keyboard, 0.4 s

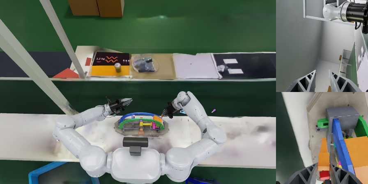R 166 1174 522, -55 82 -14, -3 -18 -98, 13. L -77 1024 582, 92 -26 31, 30 95 -10, 17. Camera 1317, -2 85 53, 100 2 0

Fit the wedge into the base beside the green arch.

R> d2 f8 s2 q1 l2 x13
